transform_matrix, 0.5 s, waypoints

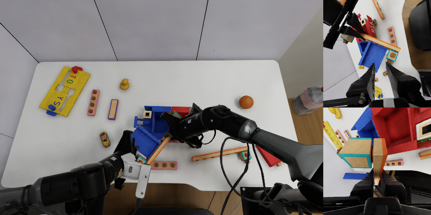R 208 6 162, 1 55 -84, -49 -73 -48, 15. L 138 116 215, 43 -24 -87, -86 19 -48, 30. Camera 12 8 854, 40 3 -92, 0 -100 -4
right matrix: 0.873 -0.488 0.013 0.208 -0.415 -0.727 0.547 0.006 -0.257 -0.483 -0.837 0.162; gripper: 0.015
left matrix: -0.283 -0.858 0.429 0.138 -0.951 0.191 -0.244 0.116 0.127 -0.477 -0.870 0.215; gripper: 0.030

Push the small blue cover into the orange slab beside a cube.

right matrix: 0.602 -0.797 0.049 0.222 -0.682 -0.481 0.551 -0.009 -0.416 -0.365 -0.833 0.159; gripper: 0.000
left matrix: -0.278 -0.859 0.429 0.137 -0.951 0.182 -0.251 0.118 0.138 -0.478 -0.868 0.221
